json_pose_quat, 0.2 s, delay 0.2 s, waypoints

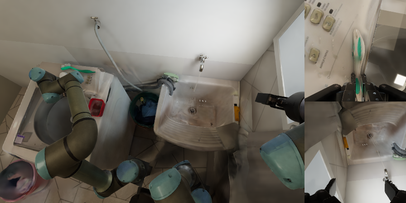R 387 -264 1038, 46 3 -89, -1 100 3, 87. L 353 787 586, 18 4 -98, -92 -35 -18, 12. Camera 98 -8 1525, 34 22 -92, 33 -94 -10
{"right": {"position": [0.387, -0.264, 1.038], "rotation": [0.238, -0.001, 0.971, 0.014], "gripper": 0.087}, "left": {"position": [0.353, 0.787, 0.586], "rotation": [0.070, -0.819, 0.566, -0.062], "gripper": 0.012}}

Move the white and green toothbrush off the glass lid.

{"left": {"position": [0.345, 0.786, 0.633], "rotation": [0.073, -0.819, 0.565, -0.062], "gripper": 0.000}}
